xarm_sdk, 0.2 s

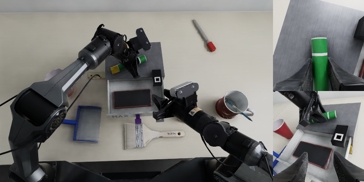R 232 -102 198, 66 54 -52, 45 -84 -31, 45. L 386 -20 147, 21 -33 -92, -92 -38 -8, 26. Camera -3 -2 848, 36 -3 -93, -3 -100 2
right.set_servo_cartesian([232.3, -101.8, 197.9, -149.1, -52.8, 2.6])
right.set_gripper_position(382)
left.set_servo_cartesian([386.2, -19.7, 146.8, -175.2, -22.4, -69.7])
left.set_gripper_position(219)

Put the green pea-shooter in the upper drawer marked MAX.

right.set_servo_cartesian([239.7, -114.4, 204.8, -135.5, -52.1, -17.7])
right.set_gripper_position(386)
left.set_servo_cartesian([386.1, -19.9, 146.6, -175.2, -22.4, -69.9])
left.set_gripper_position(106)
